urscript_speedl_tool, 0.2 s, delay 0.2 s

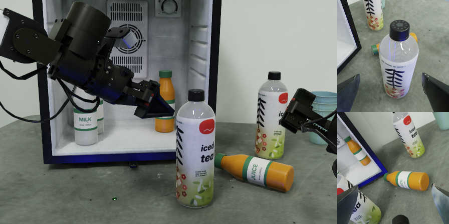R 229 169 541, -11 22 97, 86 51 -2, 88. L -22 147 615, 72 50 48, 55 0 -84, 77. Camera 346, 0 25 97, 100 0 0

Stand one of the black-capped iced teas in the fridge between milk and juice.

speedl(in_tool([0.000, 0.000, 0.000, 0.00, 0.00, 0.00]), a=5) # right
rq_move(0) # right
speedl(in_tool([-0.006, 0.022, -0.006, -0.07, -0.02, 0.01]), a=5) # left
rq_move(31) # left
